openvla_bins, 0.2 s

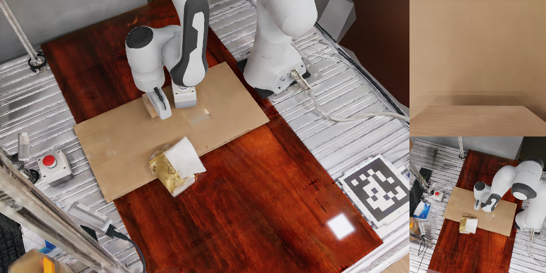R -159 -112 1094, 0 48 88, -47 -77 42, 58. Camera 975, 2 -48 -88

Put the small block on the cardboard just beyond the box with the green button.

128 129 130 128 128 128 57
